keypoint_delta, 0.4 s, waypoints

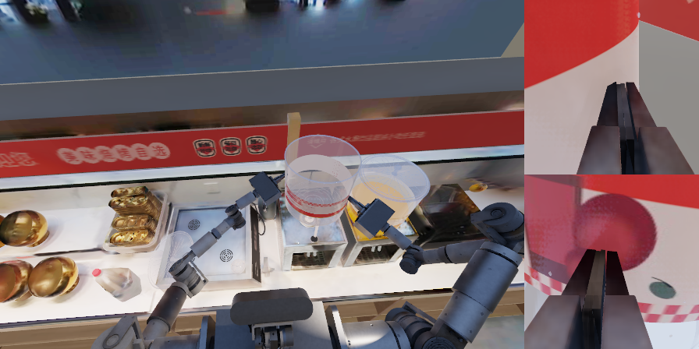R 355 803 602, -67 -18 72, -74 11 -67, 0. L 87 812 758, 84 -23 49, -51 -2 86, 0. Camera 1380, -2 73 69, 100 3 0

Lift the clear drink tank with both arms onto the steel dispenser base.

R496507497505496503504496504 L499500490501500498501501498
